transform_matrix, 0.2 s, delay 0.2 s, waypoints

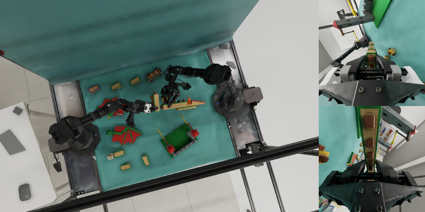R 56 -76 142, -90 39 -17, -32 -37 87, 31. L 56 0 175, -28 -84 -46, 32 37 -87, 31. Camera -94 22 1495, 12 -4 -99, -24 -97 1
right matrix: -0.281 -0.321 -0.905 0.056 -0.843 -0.368 0.392 -0.076 -0.459 0.873 -0.168 0.142; gripper: 0.031
left matrix: -0.907 0.319 -0.275 0.056 0.387 0.372 -0.843 0.000 -0.167 -0.871 -0.461 0.175; gripper: 0.031

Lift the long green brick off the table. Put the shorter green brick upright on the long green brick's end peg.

right matrix: -0.277 -0.324 -0.905 0.057 -0.844 -0.369 0.390 -0.076 -0.460 0.871 -0.171 0.142; gripper: 0.000
left matrix: -0.909 0.318 -0.268 0.057 0.380 0.372 -0.847 -0.008 -0.170 -0.872 -0.459 0.170; gripper: 0.000
